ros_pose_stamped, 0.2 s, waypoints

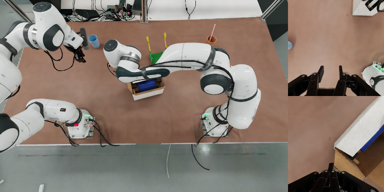R 247 161 201, 0 -2 -100, -54 -84 1, 0. L 337 406 328, 0 0 -100, -97 -26 0, 43. Camera -151 9 1051, 30 1 -95, -1 -100 -1
right_pose: {position: {x: 0.2470, y: 0.1606, z: 0.2012}, orientation: {x: 0.959, y: -0.284, z: 0.004, w: 0.009}}
right_gripper: {position: 0.0003}
left_pose: {position: {x: 0.3372, y: 0.4055, z: 0.3279}, orientation: {x: 0.794, y: -0.608, z: 0.002, w: 0.001}}
left_gripper: {position: 0.0429}

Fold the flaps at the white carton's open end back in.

right_pose: {position: {x: 0.2453, y: 0.1060, z: 0.2018}, orientation: {x: 0.964, y: -0.266, z: 0.000, w: 0.004}}
right_gripper: {position: 0.0002}
left_pose: {position: {x: 0.3374, y: 0.4054, z: 0.3277}, orientation: {x: 0.794, y: -0.608, z: 0.002, w: 0.001}}
left_gripper: {position: 0.0433}
